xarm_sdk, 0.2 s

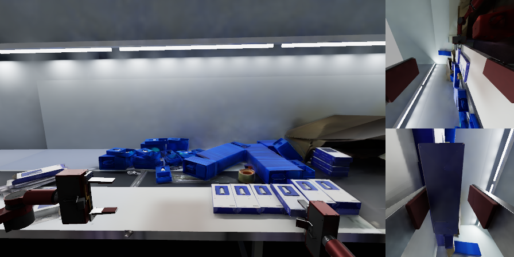R 666 -394 50, 100 -7 -1, 1 0 100, 49. L 593 252 159, 0 -100 -1, 0 1 -100, 92. Base. Camera 70 0 462, 98 -1 -18, -1 -100 -1
right.set_servo_cartesian([665.6, -393.7, 50.2, 90.4, -0.1, 86.1])
right.set_gripper_position(455)
left.set_servo_cartesian([593.1, 252.2, 159.3, -90.3, 0.2, -179.8])
left.set_gripper_position(850)
base.move(0.0, 0.0, 0.0)

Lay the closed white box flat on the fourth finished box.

right.set_servo_cartesian([665.5, -393.3, 50.4, 90.3, 0.1, 86.2])
right.set_gripper_position(448)
left.set_servo_cartesian([593.1, 252.1, 159.3, -90.3, 0.2, -179.8])
base.move(-0.1, 0.0, 0.0)
